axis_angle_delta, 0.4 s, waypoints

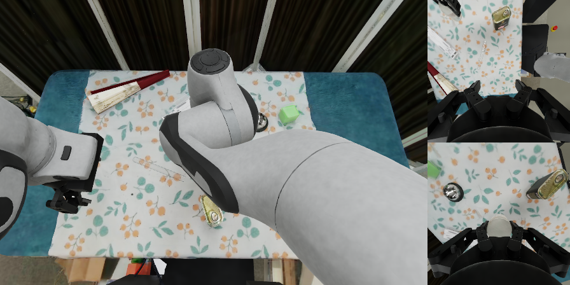R 510 -2 167, -1 0 -100, -89 46 1, 51. L 336 245 312, 1 -2 -100, -100 1 -1, 85. Camera 230 -17 820, 37 0 -93, 4 -100 1

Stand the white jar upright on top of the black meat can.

right position: -15.5 -1.5 0.3; rotation: -0.06 -0.09 0.99 3.4; gripper: 1.1
